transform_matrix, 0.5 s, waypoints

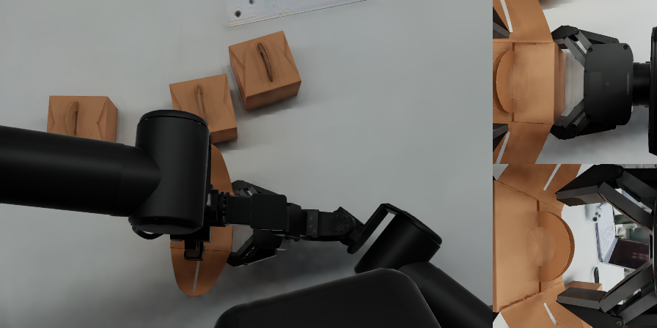R 237 72 44, 25 92 -31, 97 -26 1, 93. L 243 95 108, 0 0 -100, -97 24 0, 83. Camera 148 39 1050, 17 -4 -98, -20 -98 0
right matrix: 0.073 0.967 0.245 0.237 0.303 -0.256 0.918 0.072 0.950 0.007 -0.312 0.044; gripper: 0.093
left matrix: -0.242 -0.970 0.001 0.243 -0.970 0.242 -0.004 0.095 0.004 -0.002 -1.000 0.108; gripper: 0.083

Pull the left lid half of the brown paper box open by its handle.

right matrix: 0.073 0.967 0.246 0.237 0.303 -0.256 0.918 0.072 0.950 0.007 -0.311 0.044; gripper: 0.089
left matrix: -0.242 -0.970 0.005 0.245 -0.970 0.242 -0.001 0.095 0.000 -0.006 -1.000 0.096; gripper: 0.081
